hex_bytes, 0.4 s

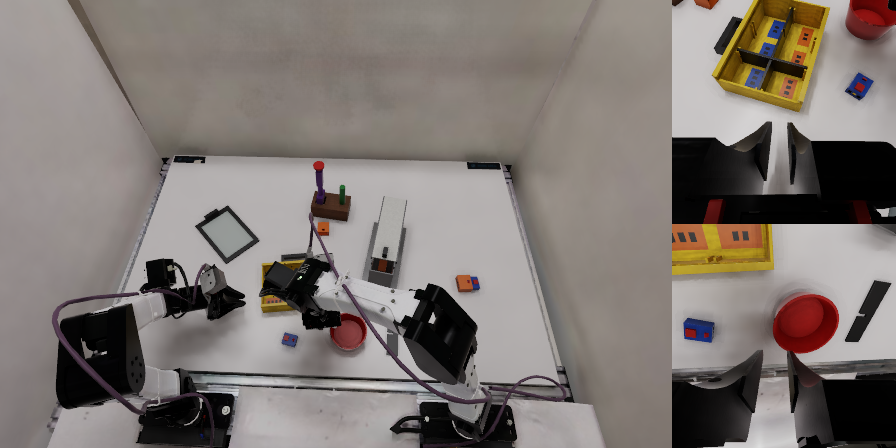R -27 877 317, 14 95 29, 99 -16 4, 23. L -245 904 393, 87 34 36, 38 -1 -92, 18. Camera 968, -1 83 56, 100 1 0

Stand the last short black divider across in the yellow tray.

7CCB347D78F08979196CB800800800800800800CA4
